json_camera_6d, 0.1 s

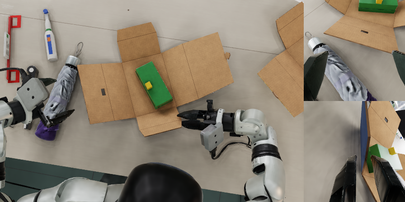R 79 47 893, -93 -4 38, -18 -82 -55, 20. L -212 -10 819, 68 -30 67, 54 82 -18, 82. Camera 922, 0 -22 -98
{"right": {"position": [0.079, 0.047, 0.893], "rotation": [-0.332, 0.574, -0.749, -0.183, -0.818, -0.545], "gripper": 0.020}, "left": {"position": [-0.212, -0.010, 0.819], "rotation": [0.492, -0.489, -0.720, 0.545, 0.818, -0.184], "gripper": 0.082}}

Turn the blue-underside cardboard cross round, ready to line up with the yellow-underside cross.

{"right": {"position": [0.090, 0.047, 0.889], "rotation": [-0.332, 0.573, -0.749, -0.181, -0.818, -0.546], "gripper": 0.020}, "left": {"position": [-0.212, -0.010, 0.819], "rotation": [0.492, -0.490, -0.720, 0.544, 0.818, -0.185], "gripper": 0.082}}
